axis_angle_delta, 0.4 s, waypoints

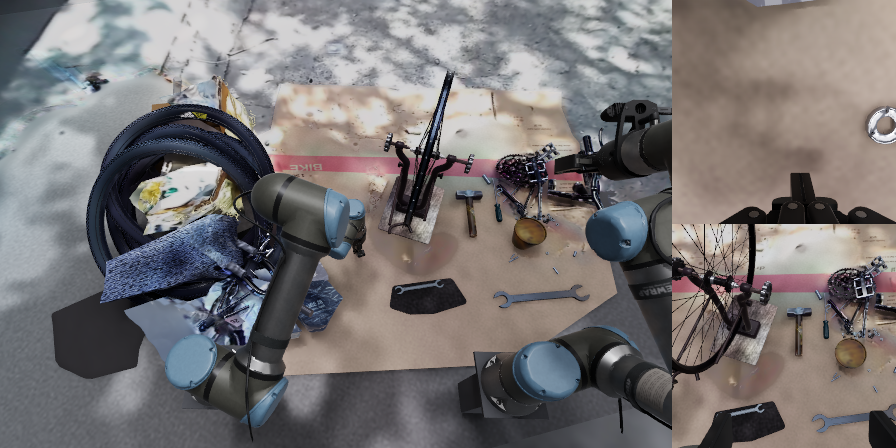R 371 -444 770, 49 1 -87, 0 -100 -2, 88. L 507 11 88, 1 -4 -100, 93 37 0, 1. Camera -152 46 1423, 50 3 -86, 3 -100 -2

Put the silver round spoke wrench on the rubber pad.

left position: 7.0 5.2 -3.4; rotation: 0.12 0.04 0.99 14.7; gripper: 5.4
